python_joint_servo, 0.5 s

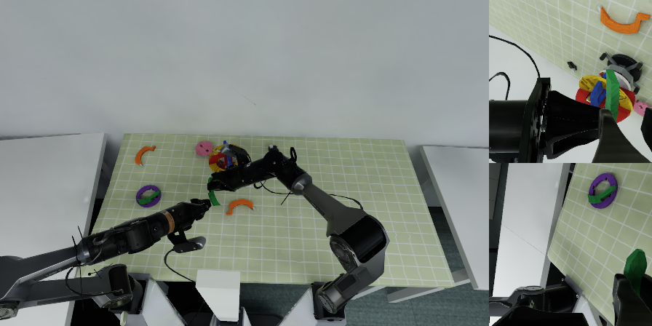R joints 36 95 -75 54 51 -9, 263 57 229, 2 78 -62, 30 -60 -74, 11. L joints -63 54 -42 34 36 86, 194 78 240, 62 -51 -60, 3 78 -62, 26. Camera -128 -32 944, 55 0 -83, 3 -100 2
right.servo_j([0.632, 1.658, -1.303, 0.938, 0.889, -0.151])
right.gripper.move(0.011)
left.servo_j([-1.106, 0.946, -0.736, 0.593, 0.627, 1.502])
left.gripper.move(0.026)

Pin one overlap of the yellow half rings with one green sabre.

right.servo_j([0.634, 1.657, -1.308, 0.939, 0.887, -0.151])
right.gripper.move(0.000)
left.servo_j([-1.074, 1.013, -0.719, 0.646, 0.549, 1.453])
left.gripper.move(0.025)
